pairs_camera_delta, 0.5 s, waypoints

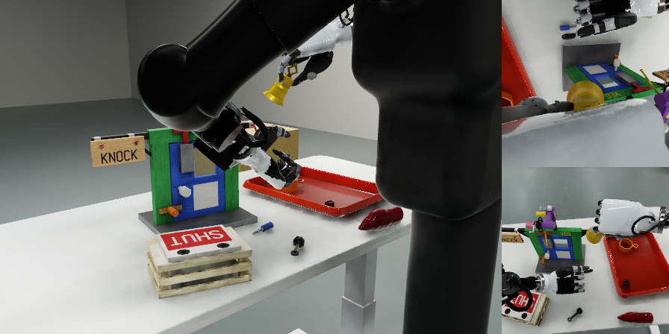R 77 -185 999, -47 87 18, -74 -27 -62, 23, tips -29 106 192, -37 160 215, -42 112 160, -63 117 152, -84 123 145. L 76 -46 973, 54 -52 67, 3 80 59, 45, tips 22 112 189, 23 192 197, 32 129 148, 54 134 141, 75 138 136. Camera 391, 0 -97 -25

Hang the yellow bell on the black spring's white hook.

R: position x=-3 y=-4 z=-4 rotation rx=+0.4 ry=-0.7 rz=+0.5 grip=-23 thumb thumb_x=+0 thumb_y=+0 thumb_z=+0 index index_x=+0 index_y=+0 index_z=+0 | L: position x=+0 y=-48 z=-13 rotation rx=-0.9 ry=-4.6 rz=-37.9 grip=+13 thumb thumb_x=+0 thumb_y=-1 thumb_z=+0 index index_x=+0 index_y=+3 index_z=-1
